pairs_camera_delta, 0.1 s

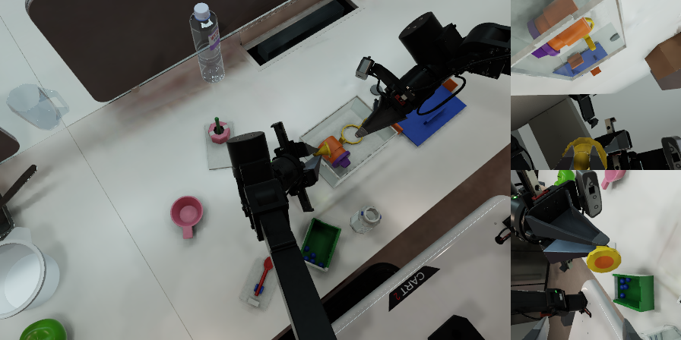R 201 -72 632, -73 65 21, 22 -7 97, 48. L 118 -31 660, 65 -35 67, -34 -93 -16, 10. Camera 772, 0 -37 -93

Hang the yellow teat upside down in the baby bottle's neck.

R: position x=+0 y=+0 z=+0 grip=-1 | L: position x=+24 y=+6 z=-16 rotation rx=-8.5 ry=+10.5 rz=-6.2 grip=-10
